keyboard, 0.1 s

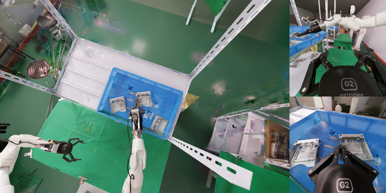R -59 975 210, -6 38 92, 99 -7 9, 2. L -400 944 -135, 98 9 -18, -17 -10 -98, 98. Camera 1305, 0 97 25, 100 0 0

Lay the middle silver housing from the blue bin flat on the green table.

R> a2 r13 s12 x2
